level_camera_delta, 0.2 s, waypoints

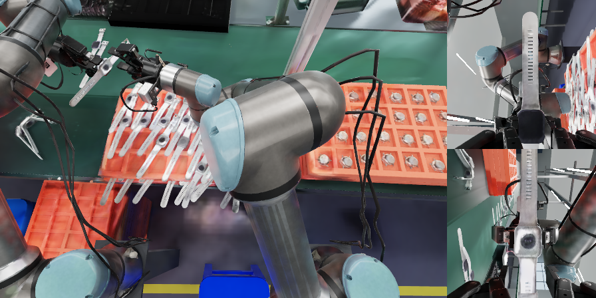R -310 512 501, -90 5 44, -5 -100 3, 50. L -351 514 473, 90 -6 -44, 5 100 -3, 35. Camera 755, 0 92 39, 100 0 0

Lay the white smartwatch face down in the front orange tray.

R496500502500500498496 L501500500501500501465
